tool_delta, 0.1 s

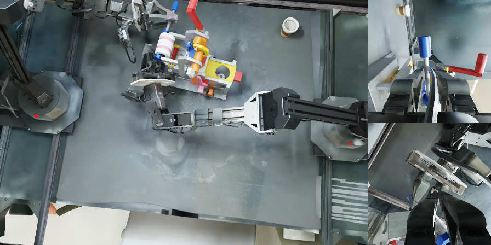R -99 778 369, -22 -10 97, -61 -76 -21, 0. L -25 756 445, 96 1 -28, 1 -100 0, 11. Camera 919, 1 98 19, 100 -1 0

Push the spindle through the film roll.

R498499503501499500500 L495500499500501500499
